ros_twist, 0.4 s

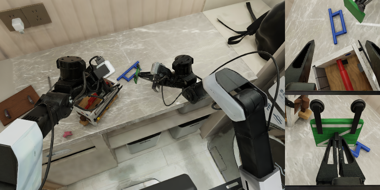R 517 -132 72, 61 75 -24, 78 -53 33, 6. L 497 -8 142, 52 -68 -52, -85 -33 -42, 76. Camera 81 10 675, 49 -16 -85, -31 -95 0

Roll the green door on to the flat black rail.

right_twist: {linear: {x: 0.008, y: 0.037, z: -0.044}, angular: {x: 0.34, y: 0.38, z: -0.49}}
right_gripper: {position: 0.000}
left_twist: {linear: {x: 0.000, y: 0.000, z: 0.000}, angular: {x: 0.00, y: 0.00, z: 0.00}}
left_gripper: {position: 0.076}
